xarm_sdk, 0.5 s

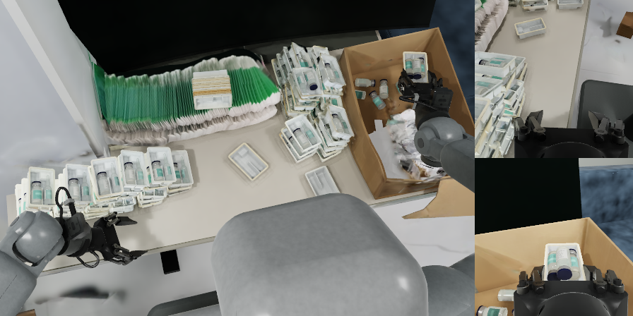R 616 -582 123, 83 -26 -50, -28 -96 3, 60. L 347 185 107, 10 -59 -80, -99 -17 0, 74. Camera -18 38 1350, 38 -9 -92, -23 -97 0
right.set_servo_cartesian([615.6, -581.7, 123.2, 176.9, -60.2, -13.8])
right.set_gripper_position(568)
left.set_servo_cartesian([347.4, 185.4, 107.3, -179.8, -37.1, -80.5])
left.set_gripper_position(707)

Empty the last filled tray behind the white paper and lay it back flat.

right.set_servo_cartesian([633.8, -602.7, 90.9, 158.9, -57.5, 6.5])
right.set_gripper_position(551)
left.set_servo_cartesian([347.4, 185.7, 107.2, -179.9, -37.1, -80.5])
left.set_gripper_position(712)
